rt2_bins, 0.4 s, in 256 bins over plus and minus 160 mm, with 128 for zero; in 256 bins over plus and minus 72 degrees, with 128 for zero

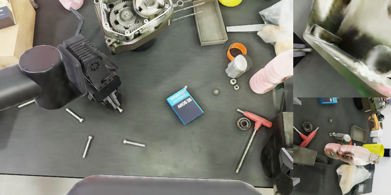R 256 -322 143, 78 24 -58, 28 -96 -3, 107. L 359 117 17, -22 -22 -95, 71 -70 0, 8. Camera 148 14 778, 29 2 -96, 5 -100 0

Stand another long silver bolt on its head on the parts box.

0 128 128 128 128 128 128 0 128 128 132 128 127 128 255
